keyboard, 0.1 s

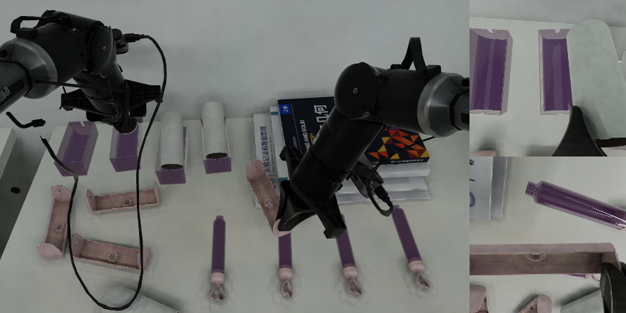R 54 477 306, -39 91 -14, 32 -1 -95, 1. L -201 431 492, -5 90 44, 100 1 10, 38. Camera 565, -3 74 67, 100 4 0

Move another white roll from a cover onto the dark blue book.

R> d14 r1 s2 e1 x1 L> d13 r5 w3 i1 x6
